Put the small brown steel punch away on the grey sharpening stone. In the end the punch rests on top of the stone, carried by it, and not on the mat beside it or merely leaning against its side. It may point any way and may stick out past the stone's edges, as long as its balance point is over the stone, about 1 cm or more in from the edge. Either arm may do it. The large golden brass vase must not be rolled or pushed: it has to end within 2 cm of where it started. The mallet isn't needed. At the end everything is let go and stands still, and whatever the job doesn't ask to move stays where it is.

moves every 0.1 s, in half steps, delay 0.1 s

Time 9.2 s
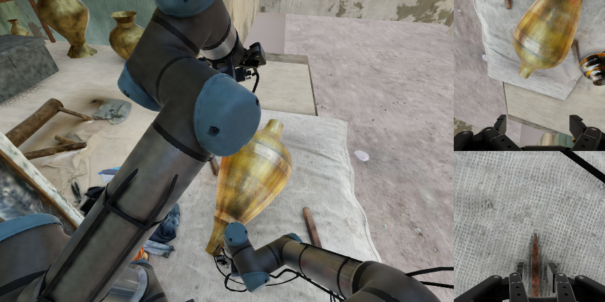C545 R512743323500600500400500493035 L511561385528567568405529511087

R500502500500500500489
R500500500500500500493
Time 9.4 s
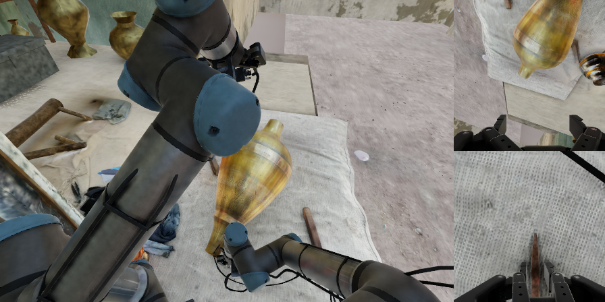C545 R512744323500600500400500493029 L511561385528567568405529511087

hold
hold
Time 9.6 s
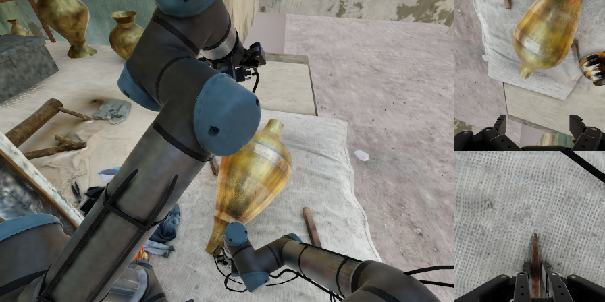C545 R512744323500600500400500493022 L511561385528567568405529511087

hold
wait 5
R500500502500500500478
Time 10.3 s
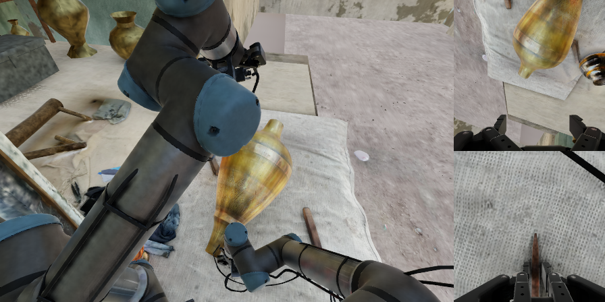C545 R512744323500600500400500493022 L511561385528567568405529511087

R500500502500500500478
R500500502500500500478
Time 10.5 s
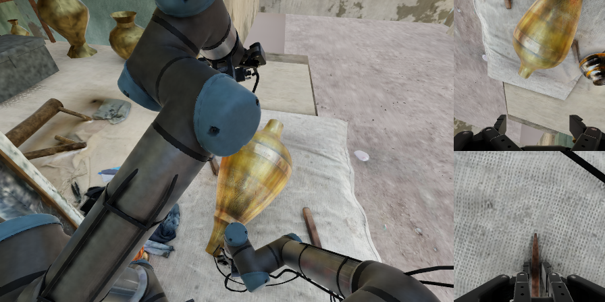C545 R512744323500600500400500493022 L511561385528567568405529511087

hold
R500500502500500500486
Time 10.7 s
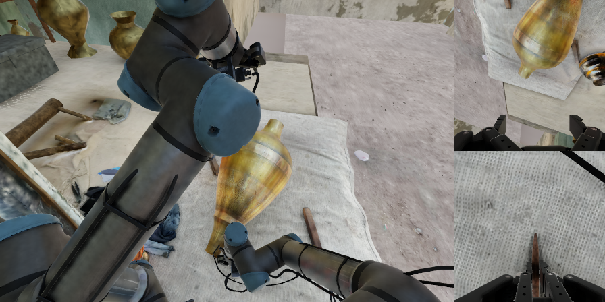C545 R512744323500600500400500493013 L511561385528567568405529511087

R500500500500500500489
R500500500500500500489
